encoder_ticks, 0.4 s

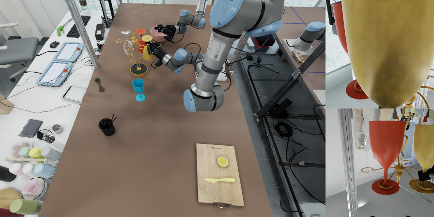R joints 15 -81 111 -149 312 -5, 450 -163 267, 74 59 33, -62 78 -1, 46. L joints -19 -124 -97 -20 46 3, 516 26 278, 77 -54 34, 58 82 0, 14. Camera 375 1109 1021, 1 -56 -83, -100 -3 1
2224,1125,3312,347,5598,1993,46,1835,640,943,1822,2570,2078,14

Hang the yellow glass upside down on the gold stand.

2224,1125,3312,347,5598,1993,46,1845,637,942,1820,2567,2088,0
